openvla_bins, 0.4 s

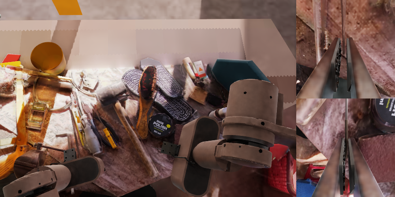R 76 152 574, -14 25 96, 28 -92 28, 3. L -188 206 589, -9 28 96, 96 -23 16, 6. Camera 651, 7 -27 -96

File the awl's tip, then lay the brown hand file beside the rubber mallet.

117 126 126 129 122 128 0 133 141 121 126 133 126 0
